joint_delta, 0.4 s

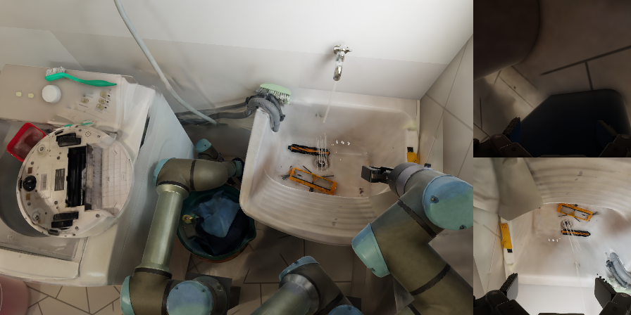R joints 46 -127 111 -95 -71 -40, 370 -260 1148, 47 1 -88, -1 100 1, 88. L joints 93 13 54 -142 -113 64, 595 278 185, -21 -39 -90, 79 47 -39, 87. Camera 80 -21 1929, 34 15 -93, 14 -98 -11

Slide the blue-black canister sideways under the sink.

L498506491502494507500
